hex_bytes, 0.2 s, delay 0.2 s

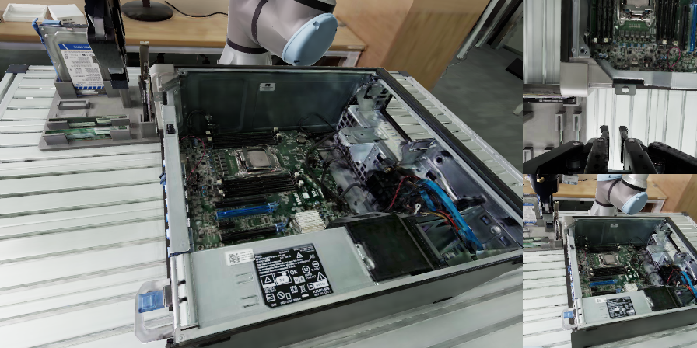R -170 227 368, 0 100 0, 28 0 -96, 12. Camera 410, 11 73 67, 99 -15 0

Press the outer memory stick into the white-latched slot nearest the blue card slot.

6C869E9E4800800800DC6
